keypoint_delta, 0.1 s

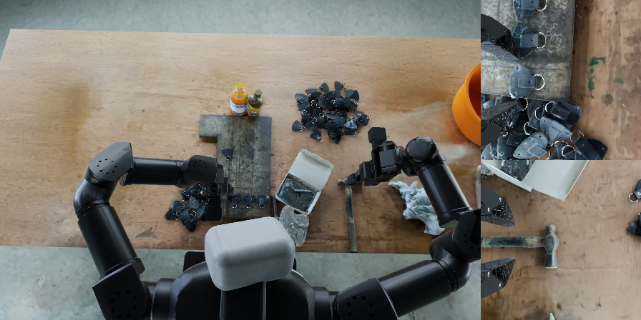R 437 1141 317, 0 100 -1, 100 0 -3, 43. L -71 1245 299, 0 100 1, -100 0 1, 61. Camera 1271, 1 94 34, 100 -1 0

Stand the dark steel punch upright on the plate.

R491501498495499498504499499 L500491501495501500504500501
